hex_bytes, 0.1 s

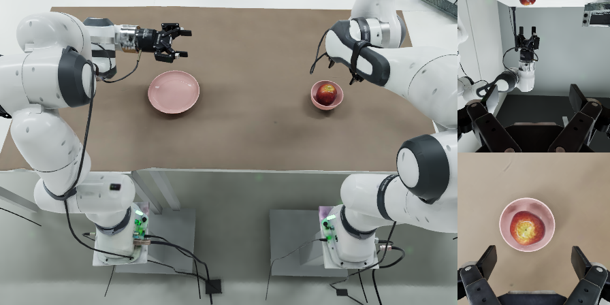R 384 872 688, 4 100 4, 65 0 -76, 87. L -124 808 764, 100 0 -9, 9 0 100, 86. Camera 1045, 0 91 42, 100 0 0

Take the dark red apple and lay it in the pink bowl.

800800800800800800000800800800800800800004
